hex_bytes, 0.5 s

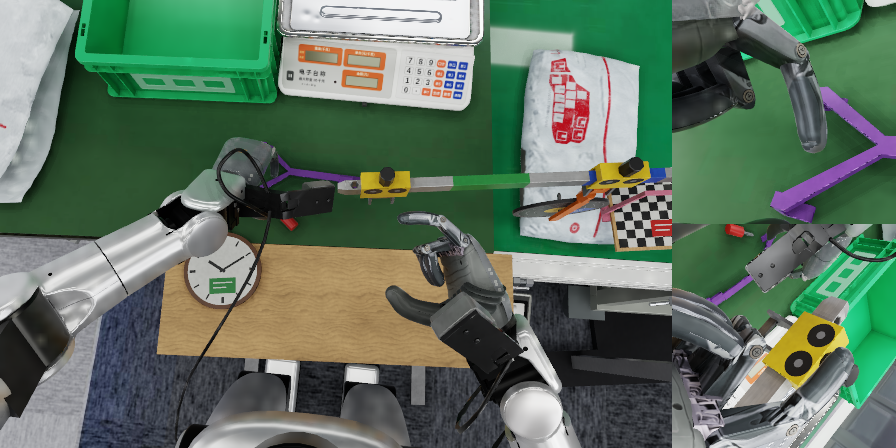R 69 560 85, -98 10 18, 18 -1 98, 66, tips 76 114 123, 70 163 133, 26 100 80, 22 99 84, 8 124 87. L -106 855 243, 8 100 -1, -15 0 -99, 33, tips 41 -130 117, 23 -141 147, -11 -109 87, -17 -112 85, -26 -133 88. Camera 908, 0 98 20, 100 0 0

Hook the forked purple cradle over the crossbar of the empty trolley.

8008008008008008005388047F48068008008008008008008008008008008008007F38308627F972D800A68800800800800800800800800800800800800800800800
